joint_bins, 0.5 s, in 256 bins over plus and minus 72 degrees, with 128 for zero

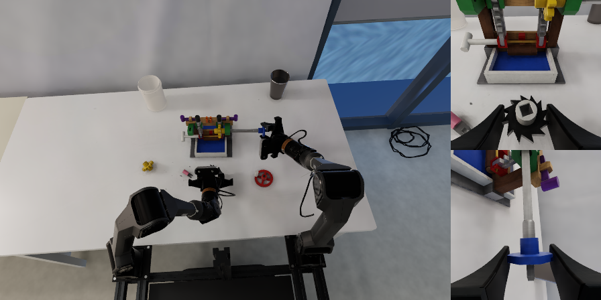R joints 2 100 -42 -54 -38 -40, 425 -197 136, 78 47 -42, 49 -4 87, 46. L joints -69 116 -49 -83 -54 31, 304 15 55, 87 -3 -49, -4 -100 -2, 49. Camera -124 -39 979, 49 0 -87, -5 -100 -3

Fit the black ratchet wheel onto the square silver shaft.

128 128 128 128 128 128 0 128 128 128 128 128 128 20
